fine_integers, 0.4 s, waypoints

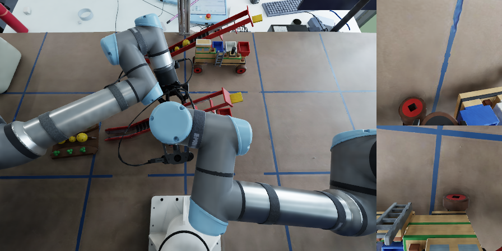R 359 29 141, 26 3 -97, -10 99 0, 64. L 462 24 104, -58 -26 -77, 9 -96 25, 52. Camera 184 -5 699, 32 -2 -95, -3 -100 1
35850,2918,14116,-1492,28759,193,6414,46228,2412,10351,27250,154,-9001,5155

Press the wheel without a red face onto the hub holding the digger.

35854,2902,14092,-1385,28736,260,2333,45617,2181,10454,27268,212,-9016,1097
